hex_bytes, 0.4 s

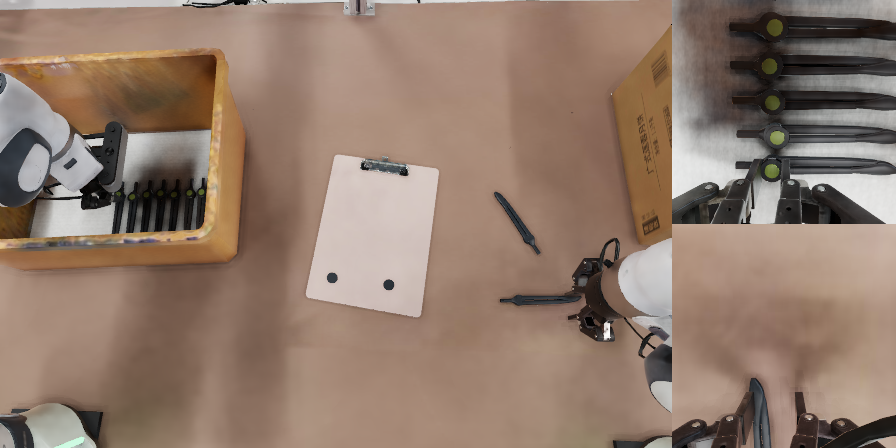R 384 835 127, -1 100 1, -1 1 -100, 38. L -502 825 365, 0 100 -1, 3 -1 -100, 20. Camera 853, -5 94 33, 100 6 0

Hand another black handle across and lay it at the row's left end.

8078067CE7F180E818920800800800800800800FFB
